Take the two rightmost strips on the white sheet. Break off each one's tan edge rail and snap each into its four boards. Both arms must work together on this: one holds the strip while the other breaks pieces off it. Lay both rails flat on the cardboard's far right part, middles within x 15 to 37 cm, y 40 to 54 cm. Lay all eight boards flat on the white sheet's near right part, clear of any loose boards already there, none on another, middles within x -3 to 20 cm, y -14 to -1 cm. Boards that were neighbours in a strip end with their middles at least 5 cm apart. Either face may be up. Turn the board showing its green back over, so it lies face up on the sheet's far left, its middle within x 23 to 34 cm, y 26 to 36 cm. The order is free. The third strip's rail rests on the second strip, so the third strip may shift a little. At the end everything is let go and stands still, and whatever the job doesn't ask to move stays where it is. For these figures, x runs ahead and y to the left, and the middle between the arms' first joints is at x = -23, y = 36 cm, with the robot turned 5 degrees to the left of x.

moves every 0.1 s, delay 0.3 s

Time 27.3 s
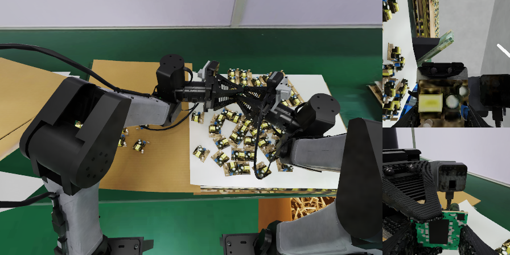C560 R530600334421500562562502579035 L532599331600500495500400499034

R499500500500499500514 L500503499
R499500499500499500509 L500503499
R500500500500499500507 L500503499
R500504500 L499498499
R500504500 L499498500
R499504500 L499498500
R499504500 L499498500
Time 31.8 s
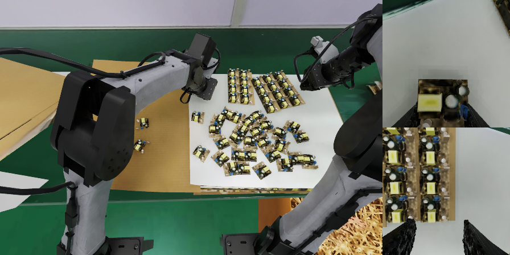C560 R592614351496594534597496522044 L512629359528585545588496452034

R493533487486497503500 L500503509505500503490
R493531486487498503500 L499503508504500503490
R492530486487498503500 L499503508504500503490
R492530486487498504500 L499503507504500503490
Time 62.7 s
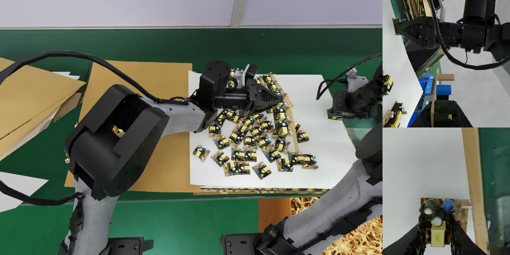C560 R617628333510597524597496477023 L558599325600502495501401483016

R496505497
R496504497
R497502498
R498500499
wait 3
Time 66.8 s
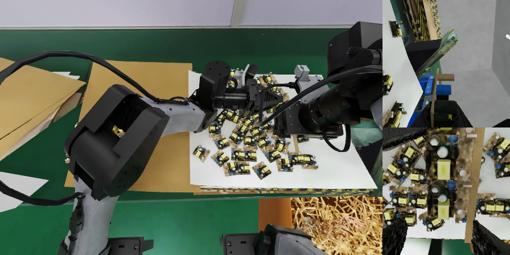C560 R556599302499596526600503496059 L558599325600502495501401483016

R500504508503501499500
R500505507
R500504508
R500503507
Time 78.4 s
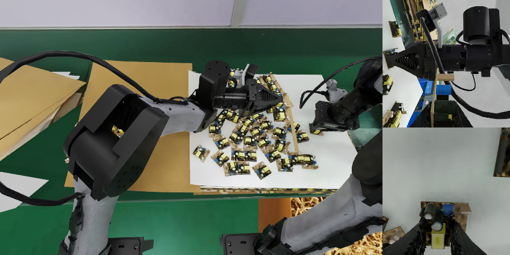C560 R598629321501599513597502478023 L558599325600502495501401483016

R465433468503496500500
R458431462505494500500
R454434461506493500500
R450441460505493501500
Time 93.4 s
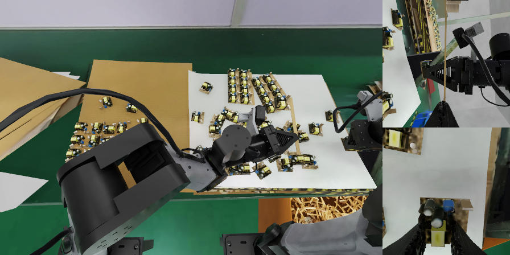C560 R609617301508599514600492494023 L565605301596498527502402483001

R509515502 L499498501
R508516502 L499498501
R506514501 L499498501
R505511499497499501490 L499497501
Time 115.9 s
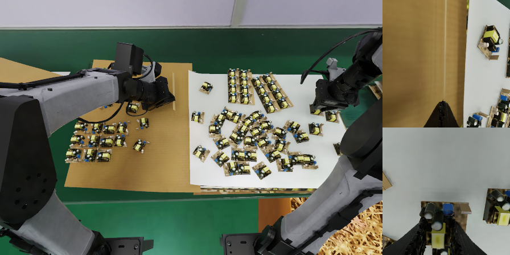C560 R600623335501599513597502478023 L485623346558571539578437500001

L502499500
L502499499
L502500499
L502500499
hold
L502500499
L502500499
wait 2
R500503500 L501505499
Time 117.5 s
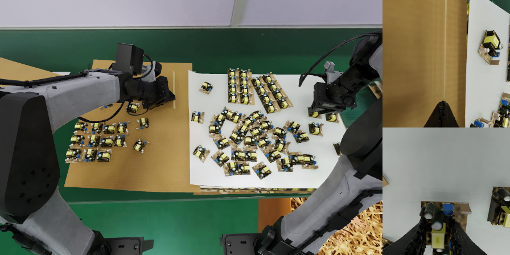C560 R599625334500599511597502477023 L485623347559570540577437498001

R502504504 L499519492
R501506503 L499519492
R501506502 L499519492497501501499
R501504502 L499516491497501501499
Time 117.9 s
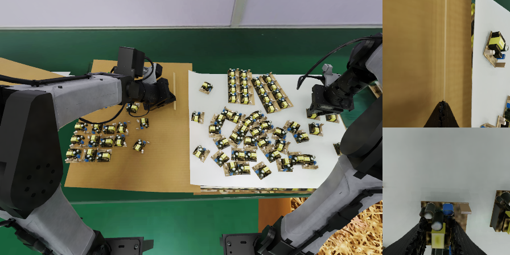C560 R599628334501599512597502477023 L485626348559570541577436498001

R502501503 L499513491
R501500503 L499511491
R501499503 L499511491497500500499
R501500502 L499511491497500500499
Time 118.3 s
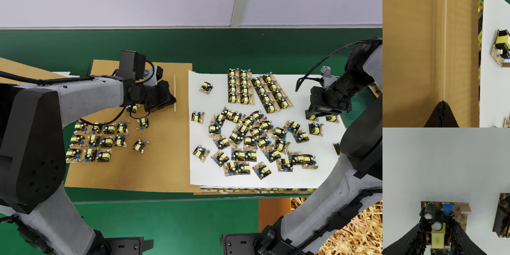C560 R599630334501599512597502477023 L485628348559570541577437497001

R501499502 L499511490497500500499
R501500502 L499511490496500500499
R501499502 L499511490496500500499
R501499502 L499511490496500500499
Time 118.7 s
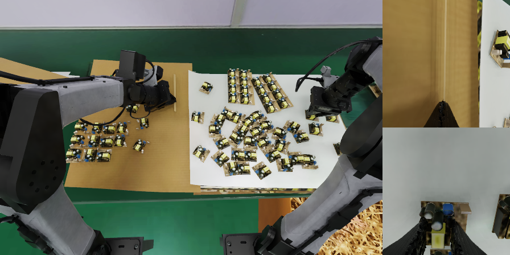C560 R600630334501599512597502477023 L485628348559570541577437497001

R501500502 L499511490496500500499
R501500502 L499511490496500500499
R501499502 L499511490496500500499
R501499502 L499511490496500500499
R501499502 L499509492497500500499
R501499502 L499505495
R500499502 L499503497
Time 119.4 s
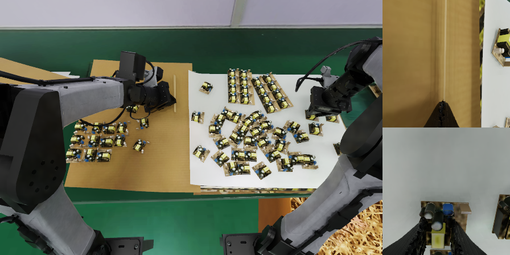C560 R600630335501599512597502477023 L485629348559570541577437497001

R500499502 L499503497
R501499502 L499503497
R501499502 L499503497
R501499502 L500503497
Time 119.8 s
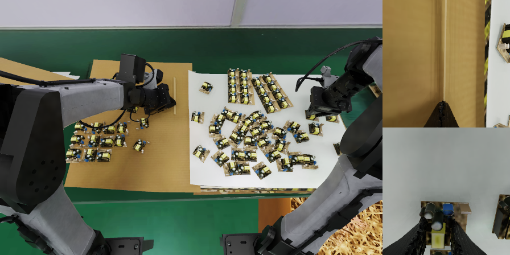C560 R600630335501599512597502477023 L485630347559570540577436497001

R501499502 L499503497
R501499502 L499503497
R501499502 L499503497
R500499502 L500503497
R501499502 L499503497
R501484502501500500522 L499503497498499501514
R501469502501500500522 L499503497498499501507
R501462503501500499517 L499503497
R490460502500494500500 L491505494498498503500
R478466498498489501500 L486504490498498503500
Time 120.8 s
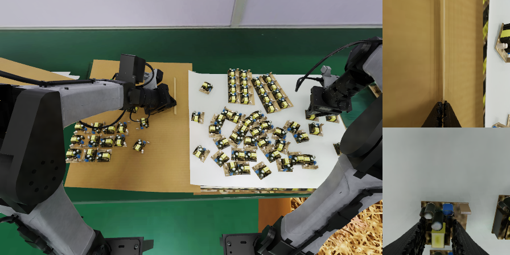C560 R600629335501599513597502477033 L486630347561569540576435496007

R471477497497485502500 L482490487498498503500
R466484499497481501500 L479475484497498503500
R469487500498481501500 L479466485497498504500
R471487501500481500500 L495456485499502498500
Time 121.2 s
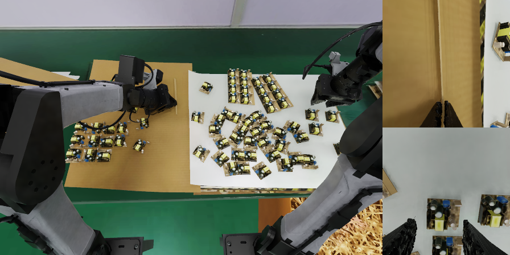C560 R600619338502599515598501480043 L485630346562568540575434495005

R472487501500481500500 L511448486501506493500
R472488501501482501500 L519446489503508489500
R470490502501480501500 L527442490504509486500
R468493503501479501500 L533440488504511483500
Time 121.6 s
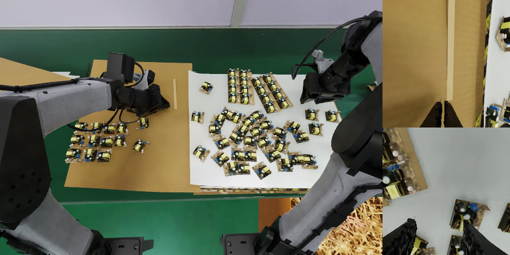C560 R591619340500599513600501496043 L480626342561570537576435501005

R471493502501481502500 L530445489503510484500
R478504508501485502500 L536444487502511482500
R486514514502489502500 L539444484501513480500
R491515512502492502500 L533449487502511483500
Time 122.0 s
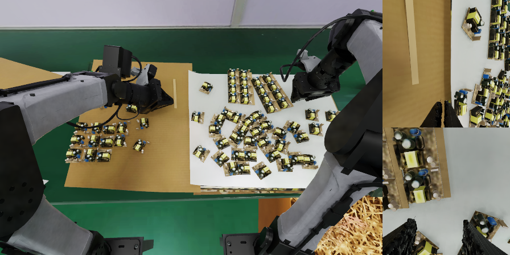C560 R584620342499599512599500512043 L485618339571563532568427495005

R492513509501493503500 L535449487503512482500
R492506505501494503500 L536451488503513481500
R492499504502495503500 L532454491505511483500
R491498503502496503500 L531458492505511484500
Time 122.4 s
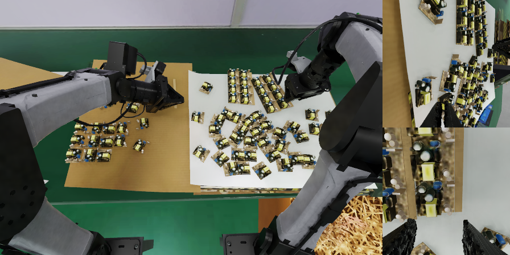C560 R582623344498599511598500520043 L493611335582553523555417492005

R491498503502496503500 L529463493504511485500
R491498503501496503500 L528468493503511485500
R491498502501496503500 L525473494502510487500
R491498502501496503500 L522478495502509489500
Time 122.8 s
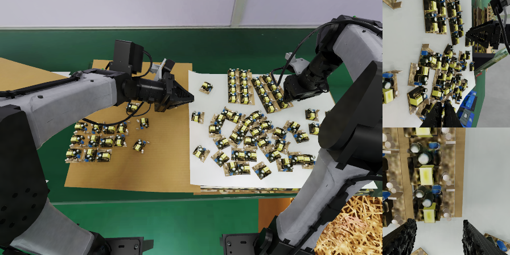C560 R582624345498599511598500521043 L501605332590541515543410488005

R491498502501496503500 L519482496501508491500
R491498502501496503500 L518483496501507492500
R491498502501496503500 L517485496501507492500
R491498502501496503500 L517485496501507492500
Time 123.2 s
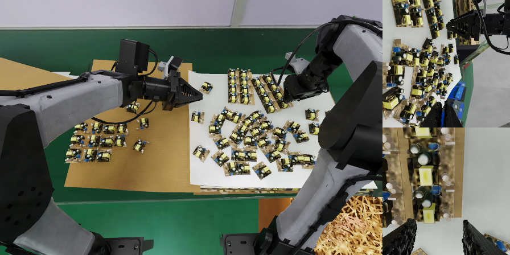C560 R582624345498599511598499521043 L506602330594532509533407485005

R491498502501496503500 L517486495501507493500
R492498502501497502500 L515487495501506494500
R494498502501498502500 L512488496501505495500
R497498501 L509489497501504496500
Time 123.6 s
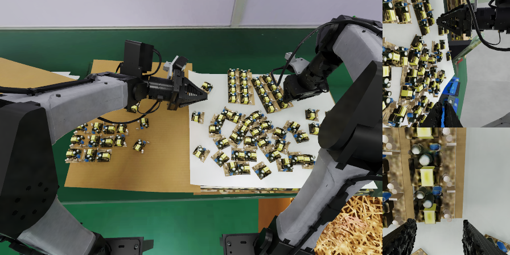C560 R582624345497599511598500522043 L509600330597526503526405484005

R499498501 L507491498500503497500
R500498501 L507493498500503498500
L507493498
L507493498
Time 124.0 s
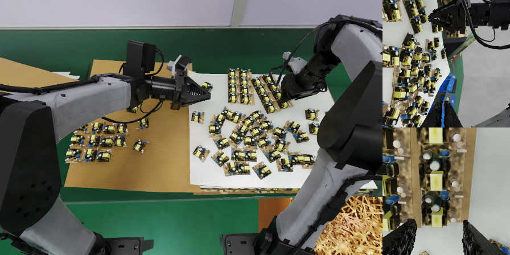C560 R580624345496599512597501524043 L511599329597523501523404483005

L506492498
L506492498
L507492498
L506492498
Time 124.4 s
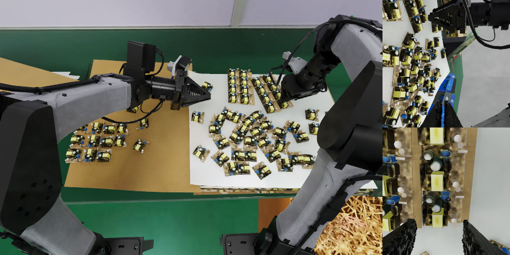C560 R580624345495599512597502524043 L511599329597523501522404484005

L506492498
L507492498
L506492498
L506492498
L506492498
L506492498
L507492498
L506492499
L505493500
L503493502
L503493502
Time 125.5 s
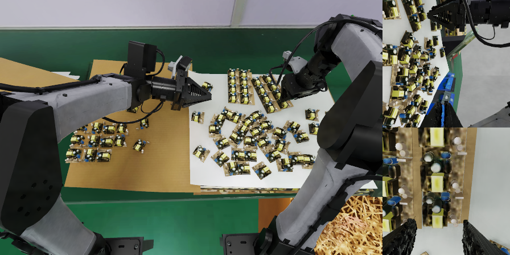C560 R580624346495599513597502524043 L512599328597522499522404483005

L503493502
L503493502
L503493502
L503493502
L502494502
L502496501
hold
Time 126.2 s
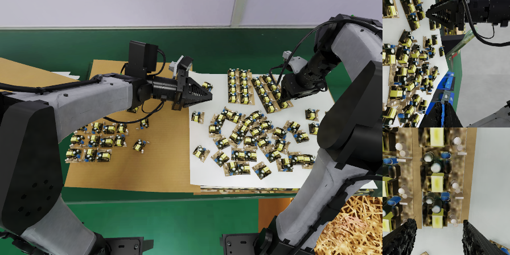C560 R580624346495599513597502524043 L512599328598522499521404483005

hold
hold
R500505499500499500500
R499509499
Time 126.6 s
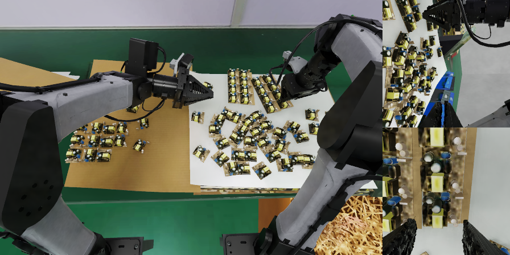C560 R580624346495599513597502524043 L513597329598521499521404482005

R499512499500498500500
R499515498
R499515499
R499515500
R499515500
R500515499
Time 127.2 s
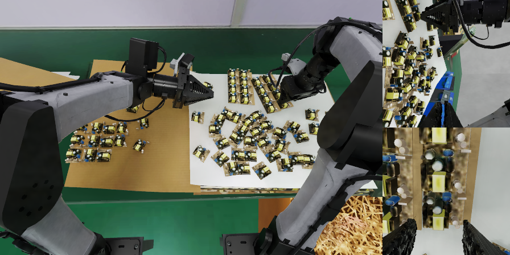C560 R580625345495599512597502525043 L513597329598521498521404482005

R500512500
R500509500
R499508500
R499508499
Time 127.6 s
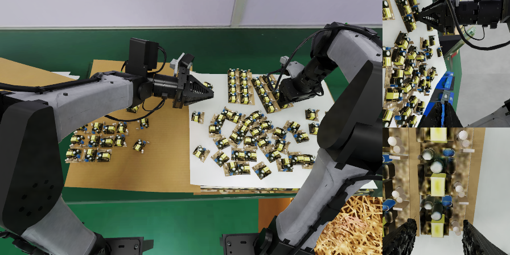C560 R580628345495599512597502526043 L513597329598521498521404482005

R499508498
R499508498
R499508498
R499509498
R499508498
R499508498
R499508498
R499508498
R499508498
R499507498
R499505499
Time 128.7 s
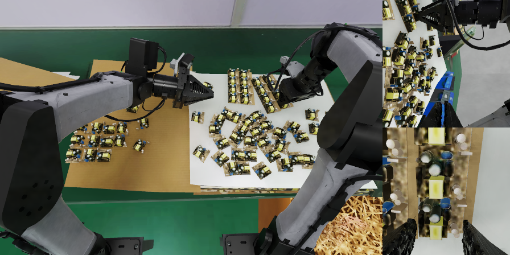C560 R580628346495599513597501526043 L513597329598521498521404482005

R500503500
hold
hold
hold
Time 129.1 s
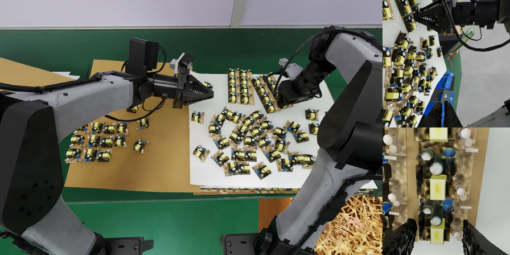C560 R579630345495599512597502526043 L513597329598521498521404482005

hold
hold
hold
hold
hold
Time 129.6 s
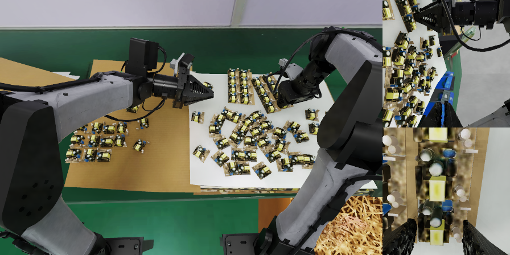C560 R579630345495599512597502526043 L513597329598521498521404482005

R500500500500500500460 L500500500500499500540
R500500500500500500460 L500500500500500500540
R500500500500500500479 L500500500500500500540
R500500500500500500479 L500500500501500500533
R500500500500500500479 L499500500501500500523
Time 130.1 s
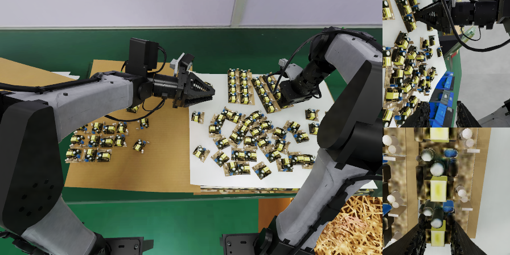C560 R579630345495599512597502526023 L513597329598521498521404483035

L500500500501500500507
L500500500
hold
hold
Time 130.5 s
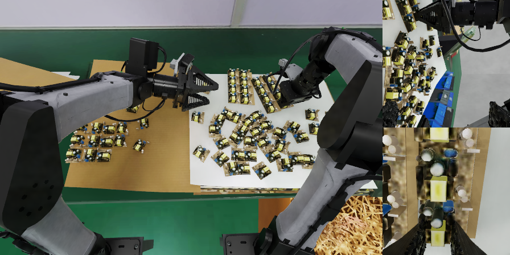C560 R579630345495599512597502526023 L513597329598521498521404483077

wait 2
R502490500
R503480501
R503465500
R501453497501501499490
R499449491
R492458475501504500490
R487464462502507500490
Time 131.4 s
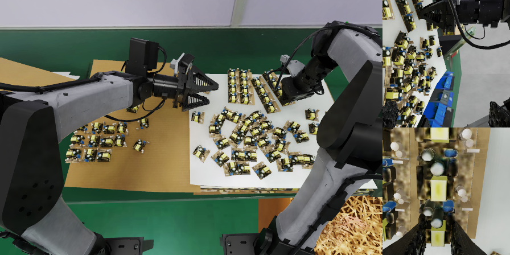C560 R580626347495599513596501526023 L513597329598521498521404483078

R483467453504509500490
R482465458508510499490 L508498501501500498500
R484467464511511499490 L517495502501500496500
R485472467512511499490 L524493503499500495500
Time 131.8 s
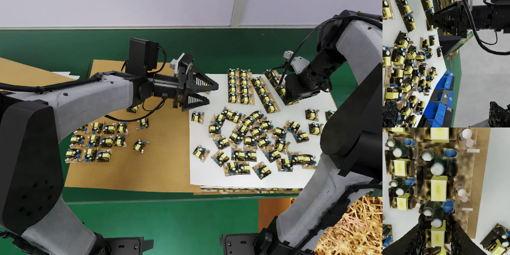C560 R578620341494599511597503526023 L513597329598521498521404483078

R489478481511509499490 L517498503497499496500
R488479482511509499490 L520502505496498495500
R486479480511509499490 L526503506496498492500
R482479470510510499490 L534506505495498491500
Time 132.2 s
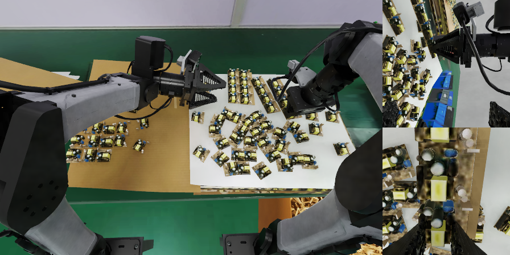C560 R572615325494599513598503518023 L517595328598518497517404478078

R486477480510508499490 L526506504495498493500
R487478481511509499490 L524502505496496493500
R487482478510509499490 L524500507497496493500
R485484472508509500490 L527503507497495494500
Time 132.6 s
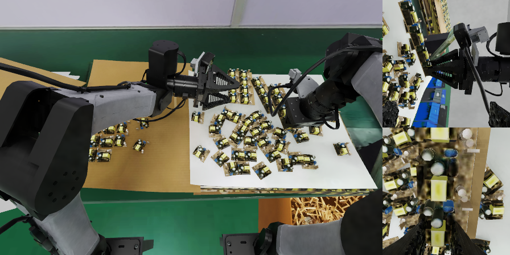C560 R567612314496598518599502510023 L528596328599510493508402480078

R488482477509508499490 L526505506497496495500
R490483481508508499490 L522497508498495496500
R491487481505507499490 L517491512500494497500
R492489483504507499490 L514490513500494497500
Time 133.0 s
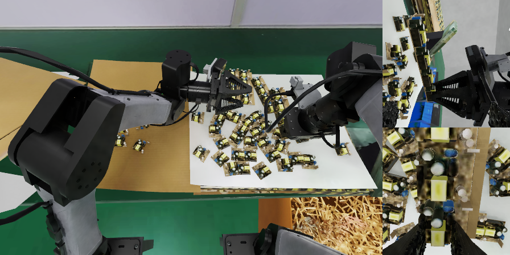C560 R563610307497597523600502505023 L535598327599505491503402482078

R495489484504506499490 L513494512499494498500
R497490485503506499490 L511498511498494499500
R498490486503505498490 L510500511498494500500
R497491487503505498490 L509498511498495500500
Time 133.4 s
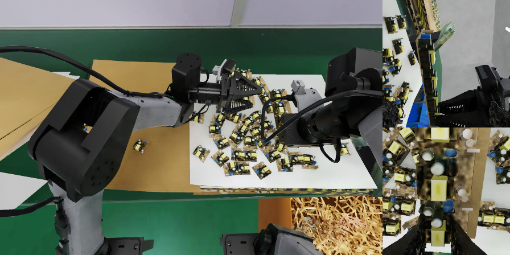C560 R559607301498596528600502501023 L542597326599502490500402481078

R497492487503505498490 L509498511498495500500
R498491487503505498490 L509501511497495500500
R500491490502505498490 L507503510497495501500
R502492493502504497490 L504504510496495501500
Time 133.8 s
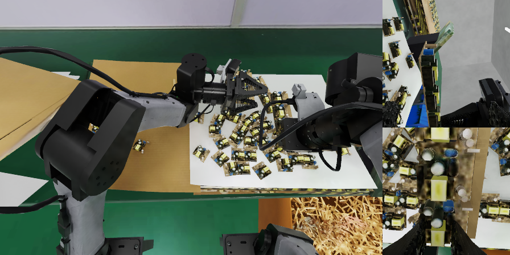C560 R558607299498596529600503499023 L544597326600501490499402481078

R502493495502503497490 L502502511497494501500
R503493496502503497490 L501502511497494501500
R503493496502503497490 L501502511497495501500
R503493496502503497490 L501502510497495501500
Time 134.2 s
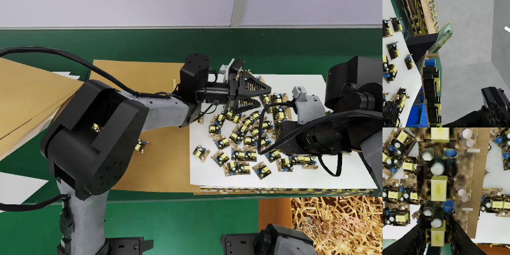C560 R557606297497595530600504497023 L546597326600501490499402480078

R503493496502503497490 L501502510497495501500
R503493496502503497490 L501502510497495501500
R503493496502503497490 L501502510497495501500
R503493496502503497490 L501502510497495501500
R502495498502502498490 L501502508497496501500
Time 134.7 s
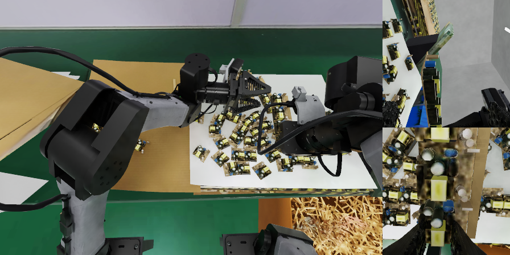C560 R557606297497595530600504497023 L546597326600501491499402480078

R502497499 L501502506497497501500
R501498500 L500504504497498501500
L500503502
L500502501
